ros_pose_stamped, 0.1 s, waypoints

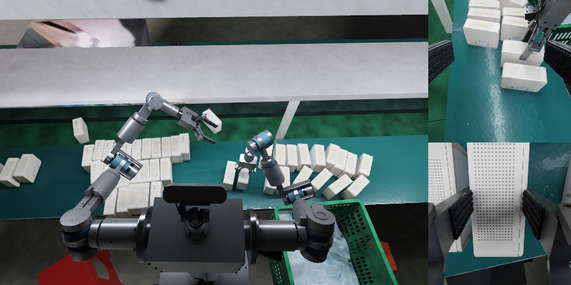R 418 -215 110, 15 -3 -99, -20 -98 0, 46. L 524 -59 314, -10 -79 -60, -99 9 5, 92. Camera -185 -38 1352, 54 -1 -84, 1 -100 2
right_pose: {position: {x: 0.4182, y: -0.2154, z: 0.1097}, orientation: {x: 0.992, y: -0.099, z: 0.078, w: 0.008}}
right_gripper: {position: 0.0459}
left_pose: {position: {x: 0.5236, y: -0.0589, z: 0.3139}, orientation: {x: 0.613, y: -0.653, z: 0.282, w: 0.344}}
left_gripper: {position: 0.0917}

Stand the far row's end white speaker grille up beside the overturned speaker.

right_pose: {position: {x: 0.4180, y: -0.2159, z: 0.1049}, orientation: {x: 0.992, y: -0.097, z: 0.084, w: 0.007}}
right_gripper: {position: 0.0005}
left_pose: {position: {x: 0.5259, y: -0.0587, z: 0.3160}, orientation: {x: 0.609, y: -0.657, z: 0.286, w: 0.339}}
left_gripper: {position: 0.0932}
